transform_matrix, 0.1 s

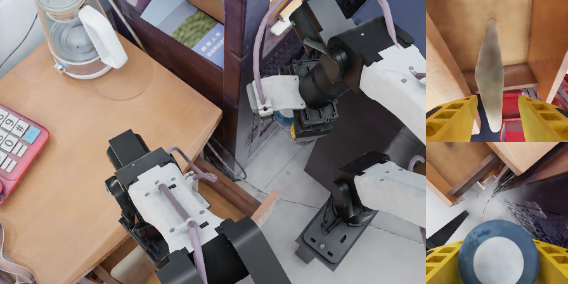R 175 -189 102, 26 9 -96, 78 -61 16, 63. L 218 120 19, -1 22 -97, -99 12 4, 47. Camera 39 172 833, 25 -29 -92, -76 -65 0
right matrix: 0.568 0.780 0.263 0.175 0.791 -0.606 0.088 -0.189 0.228 0.158 -0.961 0.102; gripper: 0.063
left matrix: -0.130 -0.991 -0.013 0.218 -0.967 0.123 0.224 0.120 -0.221 0.041 -0.974 0.019; gripper: 0.047

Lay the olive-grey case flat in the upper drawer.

right matrix: 0.568 0.780 0.262 0.175 0.791 -0.605 0.087 -0.189 0.227 0.157 -0.961 0.102; gripper: 0.022
left matrix: -0.116 -0.993 0.009 0.222 -0.971 0.115 0.209 0.118 -0.208 0.015 -0.978 0.009
